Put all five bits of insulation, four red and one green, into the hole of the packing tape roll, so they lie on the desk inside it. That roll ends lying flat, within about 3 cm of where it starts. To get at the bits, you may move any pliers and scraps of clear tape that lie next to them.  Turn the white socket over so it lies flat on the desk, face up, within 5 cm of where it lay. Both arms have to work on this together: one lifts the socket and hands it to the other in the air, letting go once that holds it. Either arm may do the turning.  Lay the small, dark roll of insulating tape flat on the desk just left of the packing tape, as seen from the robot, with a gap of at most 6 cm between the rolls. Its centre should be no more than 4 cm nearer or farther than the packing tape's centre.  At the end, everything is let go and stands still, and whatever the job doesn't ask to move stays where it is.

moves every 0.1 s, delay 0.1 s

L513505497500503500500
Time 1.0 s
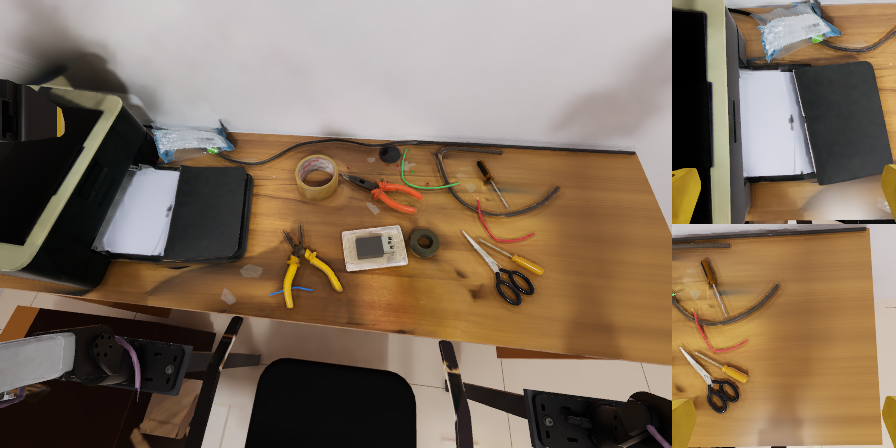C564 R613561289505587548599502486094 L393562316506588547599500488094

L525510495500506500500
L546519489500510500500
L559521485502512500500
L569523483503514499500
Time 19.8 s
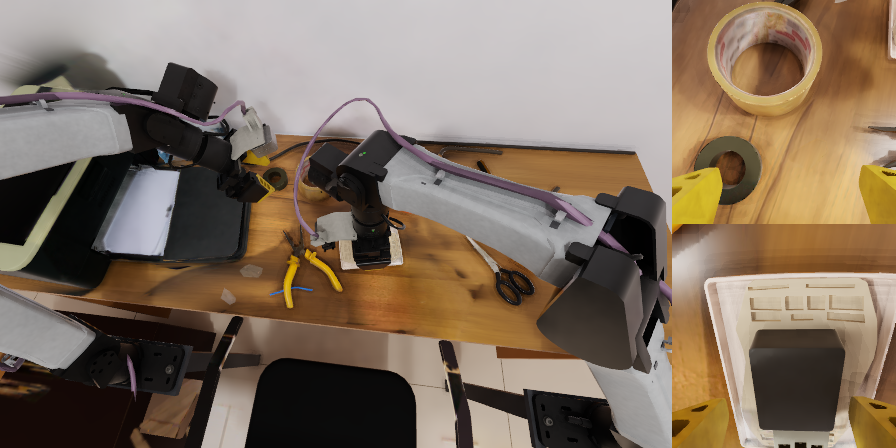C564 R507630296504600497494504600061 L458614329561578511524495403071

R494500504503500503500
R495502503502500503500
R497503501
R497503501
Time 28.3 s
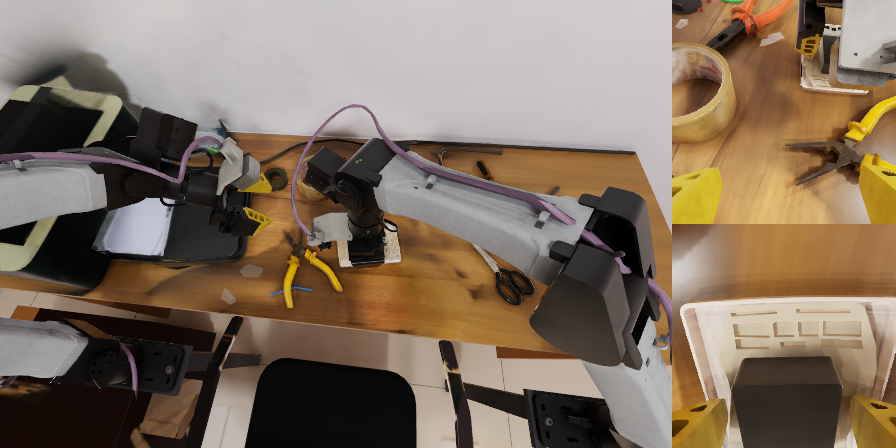C564 R505634298501600500494500600061 L460612311580559504514489402071

R501497499
R501497499
R501497499
R501497499
R501497499
R501498499
R501498499
R501498500
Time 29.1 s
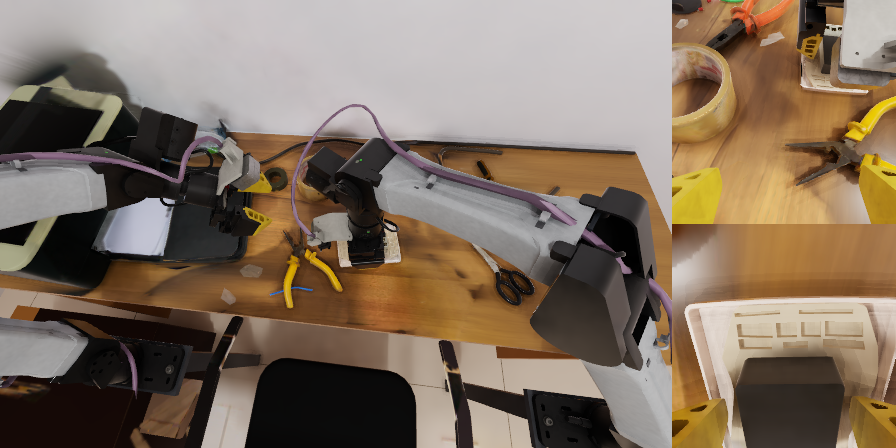C564 R505633298501600499494501600061 L460612311580559504514489402072

hold
hold
hold
hold
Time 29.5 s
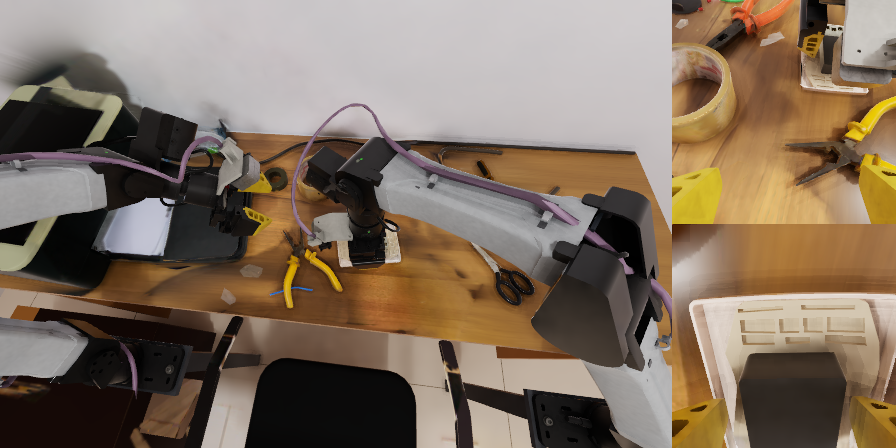C564 R505633298501600499494501600061 L460612311580559504514489402072

hold
R500499501500500500460
R500498501500500500460
R499498501500500500477
R499500500500499500481
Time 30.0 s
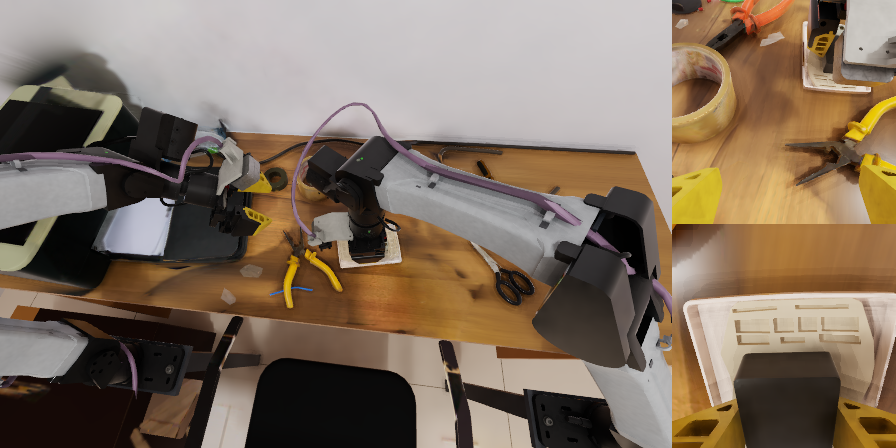C564 R505632297502600499493501600039 L460612311580559504514489402072

R498500501500500500481
R498500502501500500481
R498500502
R498501502
R499501502
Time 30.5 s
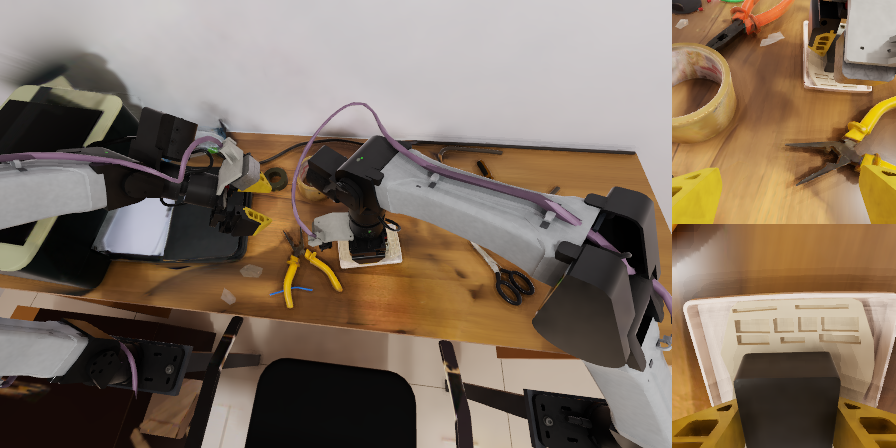C564 R505632297502600499493501600040 L460612311580559504514489402072

R499501502
R500502501
R500502501
R500503500
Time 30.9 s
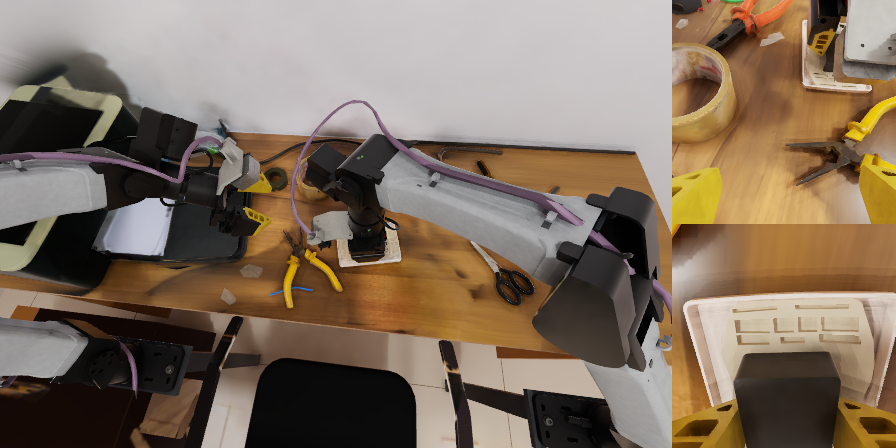C564 R505632298501600499493501600040 L460612311580559504514489402072

R500503500
R500503500
R500503500
R500503500
R500503500
R500503500
R500494500 L500500500500500500523
R500485500 L501500500500500500523
R500475499 L500500500500500500512
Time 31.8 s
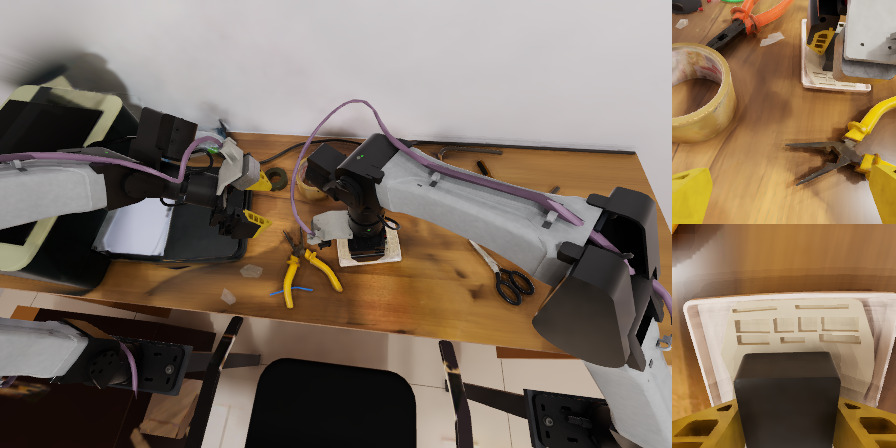C564 R505631298501600500493500600040 L460612311580559504514489402088

R502471497
R505469494497500499490
R507470492496500500490
R507477487496501508490 L503496493501501496500
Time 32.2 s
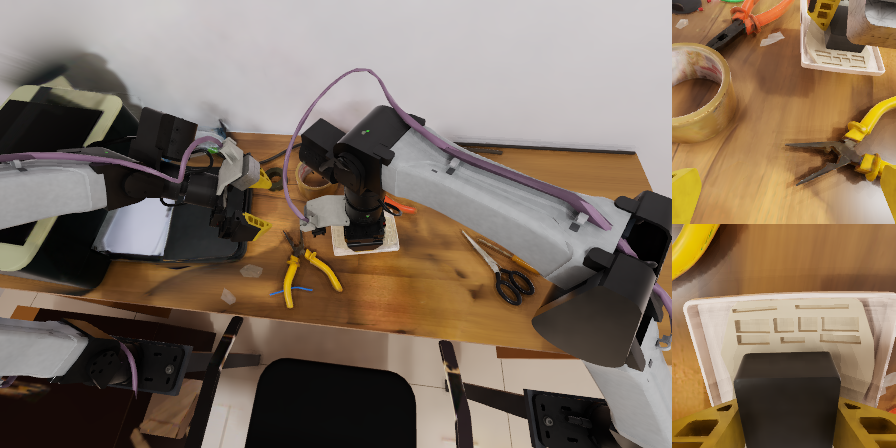C564 R503620300498600503493497600040 L460612311580559504514489402094

R505482482496501516490 L506493486501503491500
R501479480497502526490 L508488479502505487500
R490466488502503537490 L512483477503506483500
R481461494505504544490 L515479476503507480500
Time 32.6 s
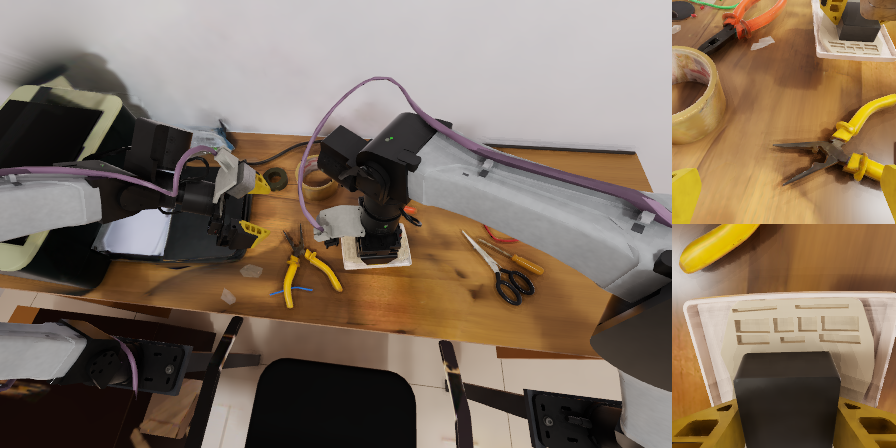C564 R508619292490599496495504600040 L460612307584555504512489401094

R477464494505504546490 L516478475503507479500
R475467493504504546490 L516476476504507479500
R475468493504503546490 L516475476504507479500
R475464494504503546490 L515473477505508478500
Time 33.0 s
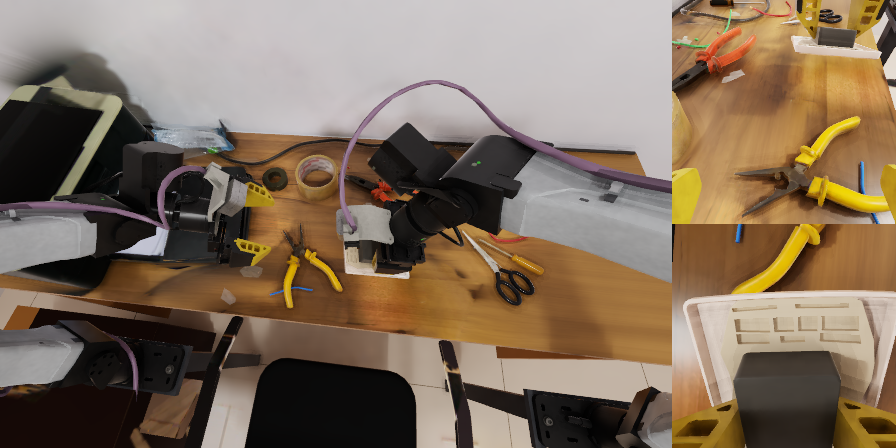C564 R508614287457590499500501600040 L463609298592540500505490401094

R476459494505503547490 L515472478505508478500
R476455494506503548490 L515472478505507479500
R478453493506502548490 L516472477505507479500
R479450493507502548490 L519473479505506481500
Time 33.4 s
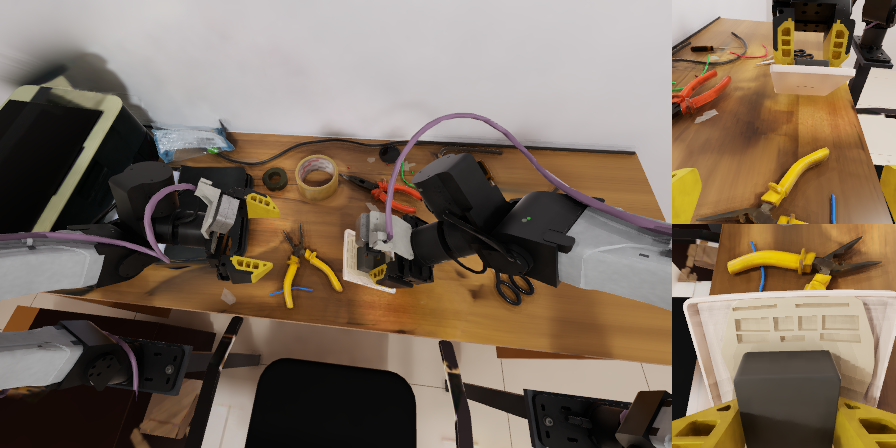C564 R506612282428570503507502600040 L467604290597522495497492400094

R481447493507502549490 L522477481504505482500
R483445493508502546490 L528479484504503485500
R485443494509501544490 L531482487504501487500
R488444495510500538490 L531484492503498490500
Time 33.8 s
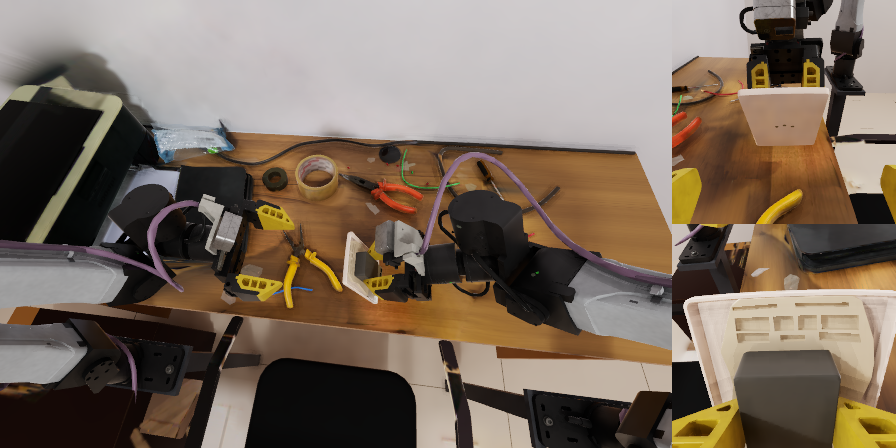C564 R503610279409541509512506599040 L474600282599509487487495401094

R490450495509500533490 L529487497502497493500
R493461493507499525490 L525489504502495495500
R496468492506499521490 L522491507502495496500
R498472492506499518490 L520495507501495497500
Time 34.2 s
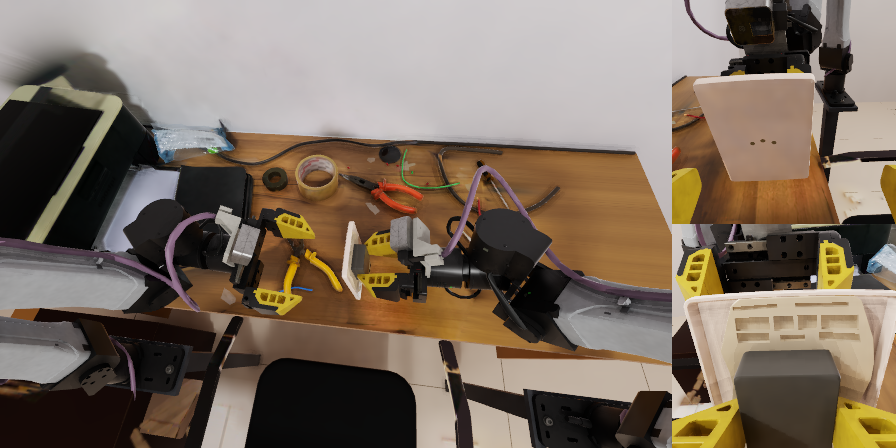C564 R500601279402518513514505599040 L482598277599503484484498401094

R500476492506499516490 L519498505500496498500
R501480493505499512490 L514499506500496499500
R501482495505499509490 L509498507500496499500
R501484495505499507490 L506499508500496499500
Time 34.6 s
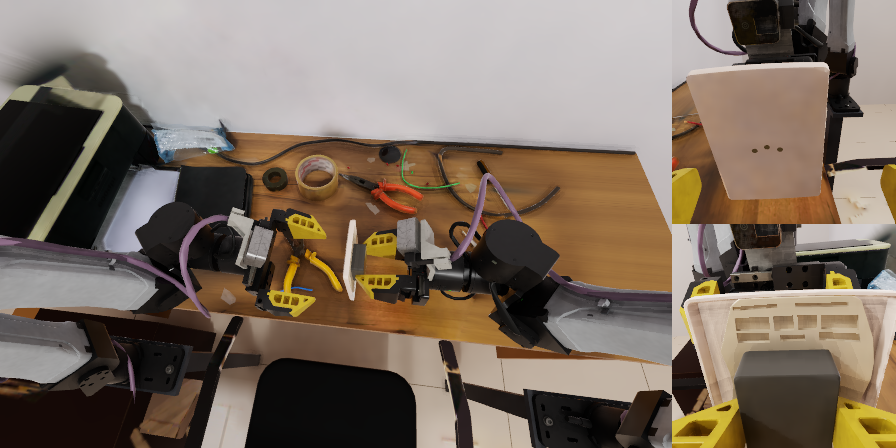C564 R500599278401508513513505599040 L486597277599502486486499401094

R502487495504499506490 L505499507
R502488495504499506490 L505499506
R501489496504499505490 L505499505
R500491497503500504490 L504499504
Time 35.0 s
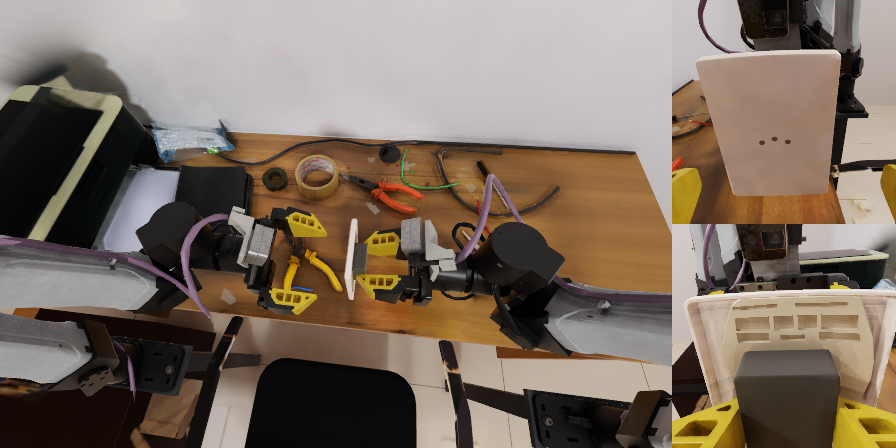C564 R500597277401505513513504599040 L487597278599502487487499401094

R500494498502500502490 L503499503
R501497499 L501499501
hold
hold
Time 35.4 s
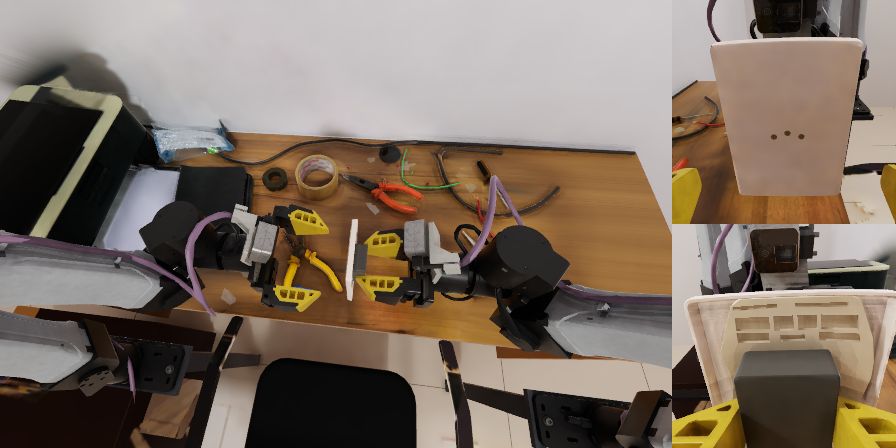C564 R500595276401502512512502599040 L488597279599502489489499401094

hold
hold
hold
L506502499
L512503499
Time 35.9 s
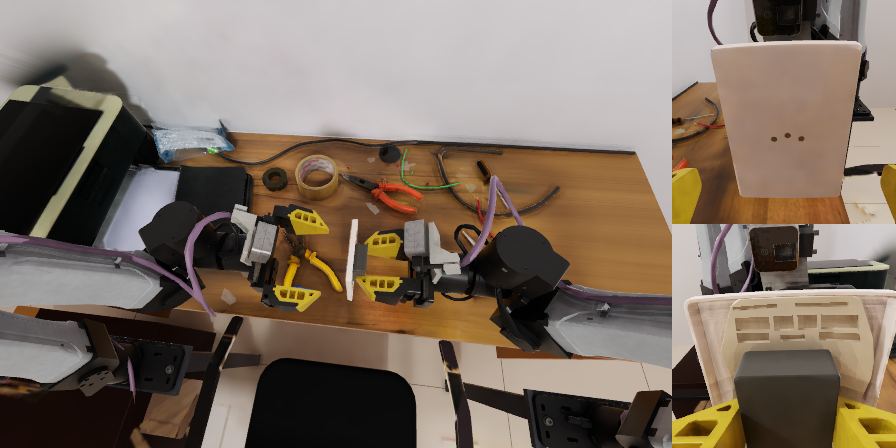C564 R500595276401502512512502599040 L488597278599501489489499401094

L516503499
L517502501
L517500501
L517500502
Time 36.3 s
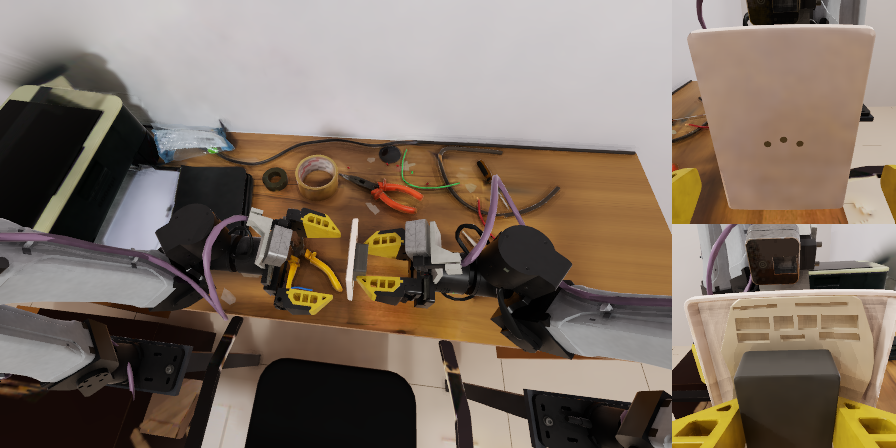C564 R500595276401502512512502599040 L493598277599502487487499401094

L515499501
L513500502
L510500502
L508501502
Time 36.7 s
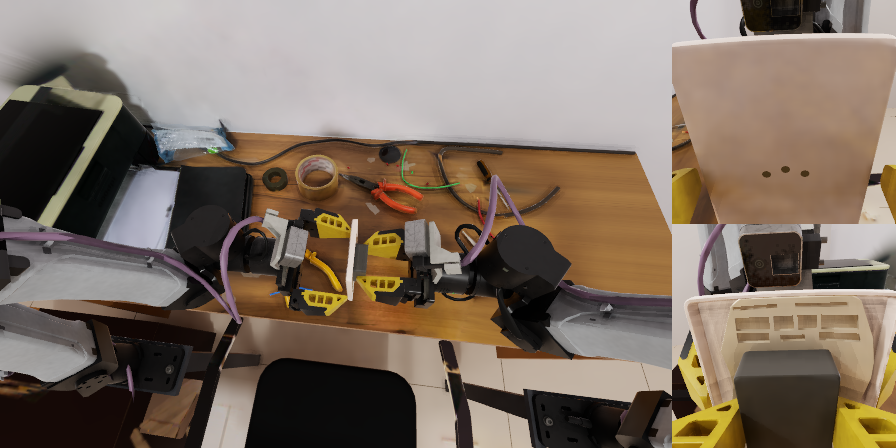C564 R500595276401502512512502599040 L498598277599501488488500401094

L506502501
L506503501
L504503501
L503503501
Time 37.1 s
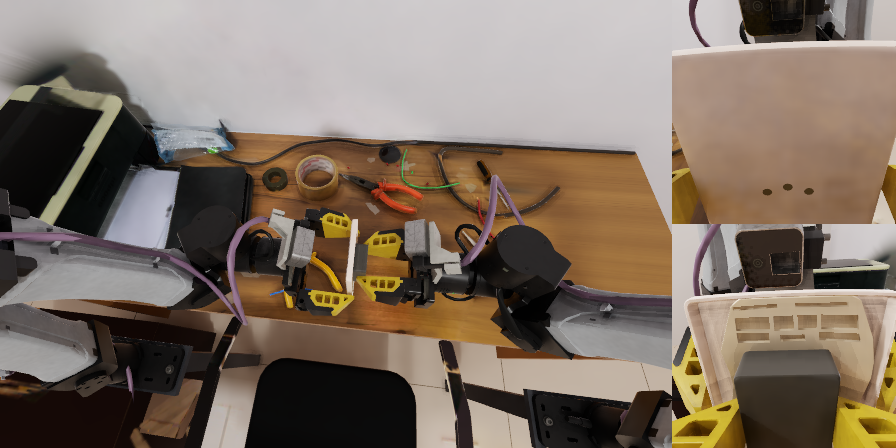C564 R500595276401502512512502599040 L500597277599501488488500401094

L501503501
L501503501
L501503501
L501503501
L500503501
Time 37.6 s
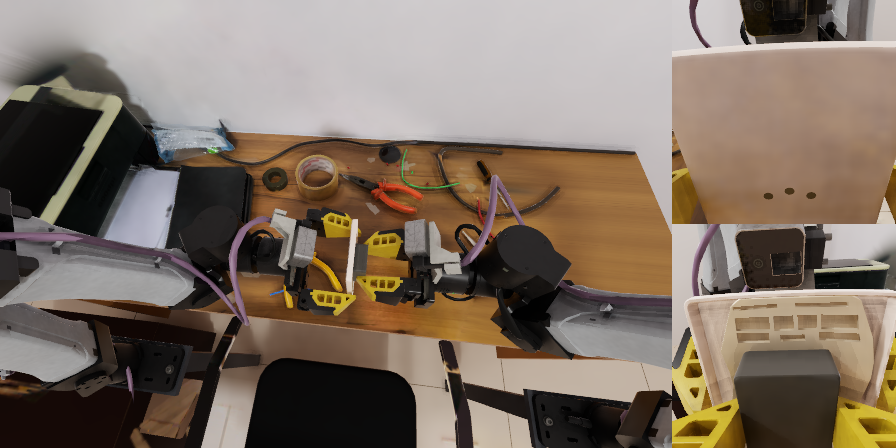C564 R500595276401502512512502599039 L500597277599501489489500401094

L500503500
hold
hold
hold
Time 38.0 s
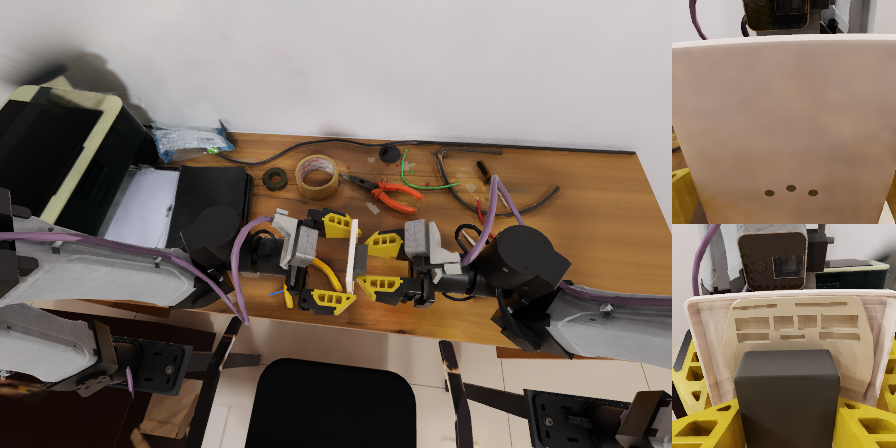C564 R500595276401502512512502599039 L500598277599502489489499401094

hold
L500500500500501500476
L500500500500501500476
L500500500500500500485
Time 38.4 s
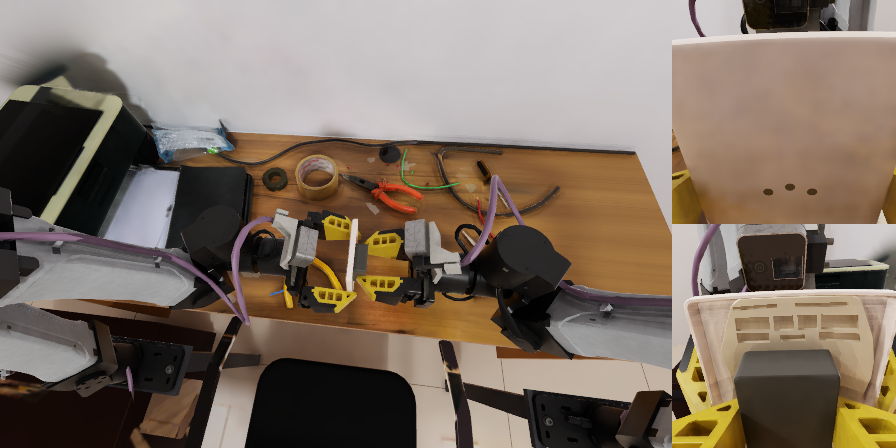C564 R500595276401502513513502599039 L500598277599502489489499401086

L500500501500500500485
L500500501500500500485
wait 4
R500500500500500500519
R500500500500500501519
R500500500500500501515
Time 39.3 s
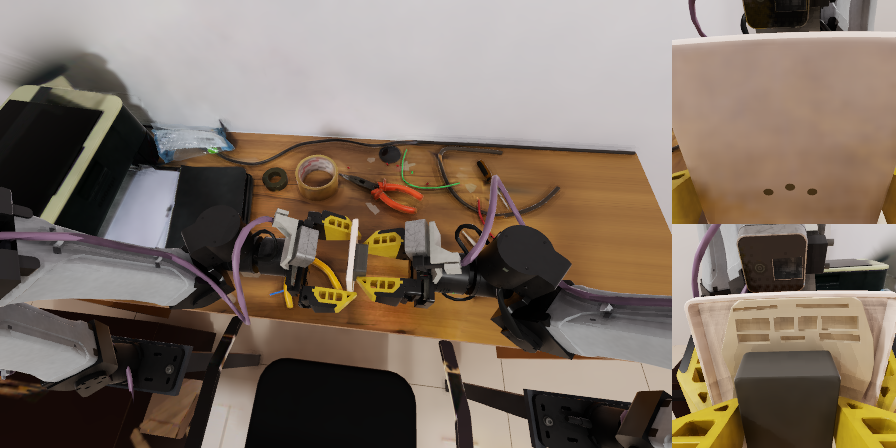C564 R500595276401502513513502599049 L500599277599503489489499401086

L500496500
R500503500 L500494500
R500504500 L500494500
R513505498 L500494500
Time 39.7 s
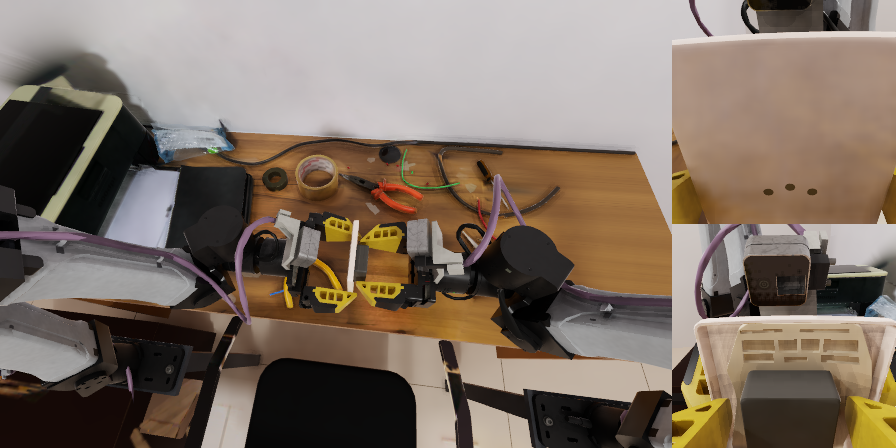C564 R500594276401500513513501599057 L500600277599503488489498401086

R527505497 L500495499
R544504496499500498500 L500495499
R552496497500500500500 L499495500
R548496501498503498500 L499495500
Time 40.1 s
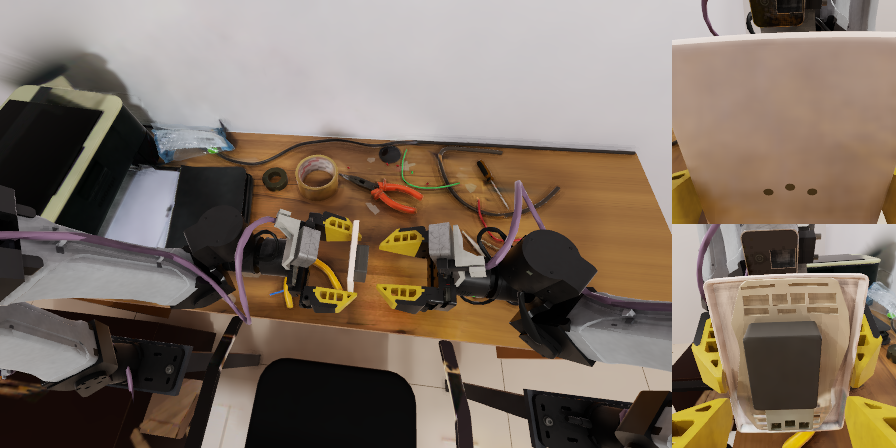C564 R510596276401503515515503599057 L500600277599503488489498401086

R541501505494505495500 L499495500
R529509515487510490500 L501499502501500505490
R522516525481515486500 L502503505502500511490
R516523533476520483500 L503508508503500520490
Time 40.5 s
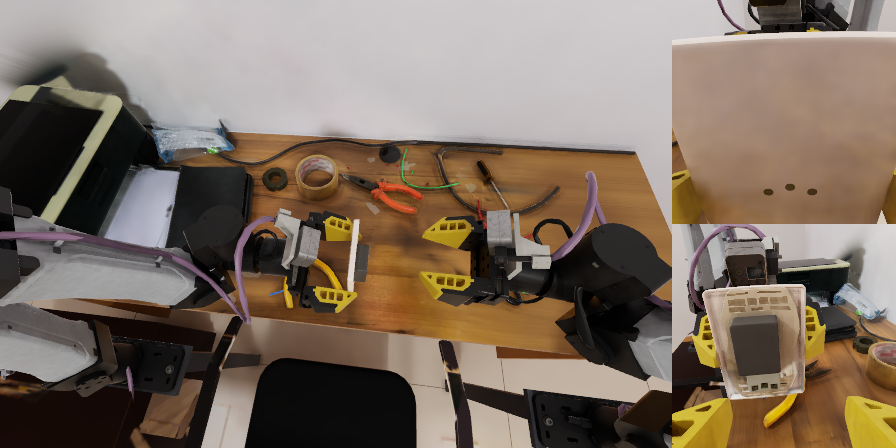C564 R523593279403505524524505597057 L501599278599504488489498401086

R514524542474524481500 L503515510503500526490
R515524546473527480460 L501526511502500532490
R518525547473529480460 L497537511501500536490
R520526545472530480479 L494543511500499539490
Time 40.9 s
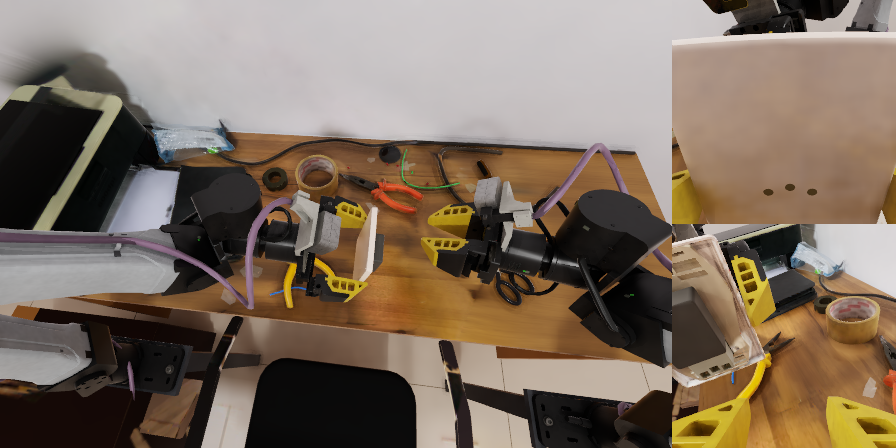C564 R526595291412525540545519587028 L504595281597520489488502401086

R522527544472531479500 L491543509500499540490
R523529543471531479500 L490540508500500539490
R524530541471531479500 L489541507500500539490
R524529538471530479500 L487547506499500540490
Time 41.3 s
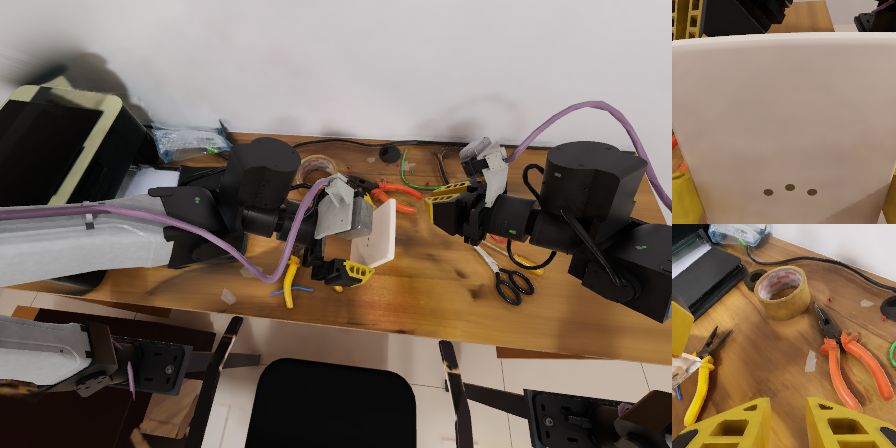C564 R530598306432549555571526565018 L507597286588547493490503401086

R525528536472530479500 L485550503498501542490
R526527534472530479500 L484547501498501542490
R527526532472530479500 L484543501499502541490
R528525530472530479500 L482540500499502540490
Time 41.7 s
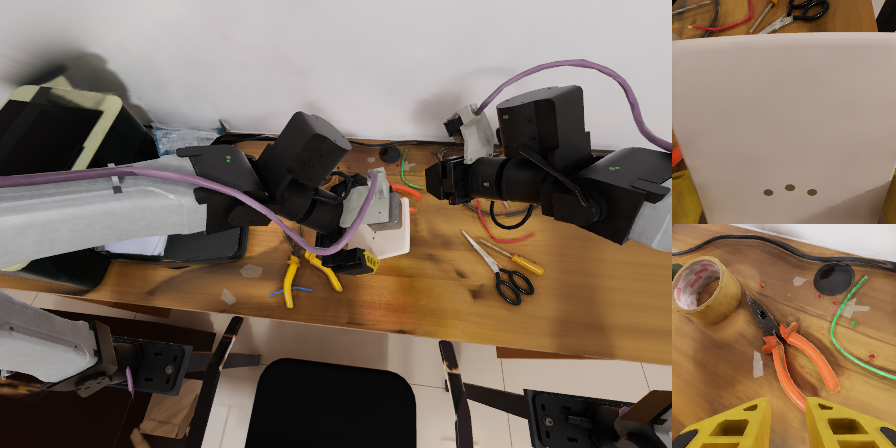C564 R534602320457571556590525537018 L509603291569572496491503400086

R529525529472530479500 L480539500499501540490
R531527525472530479500 L478538500499501541490
R532529521471529479500 L476536500499501541490
R531536509472523482500 L475536499498501541490
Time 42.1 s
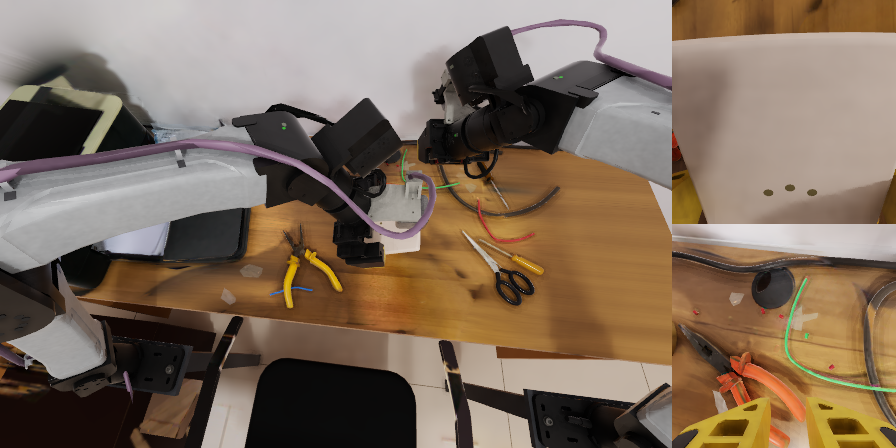C564 R537605335483587547599516506018 L511608295546589499491504401086

R529541499473518485500 L472535499498501542490
R526541487477512488500 L470538496497501538490
R520535486481507491500 L467540493496501535490
R514528486486504493500 L464542489495501530490
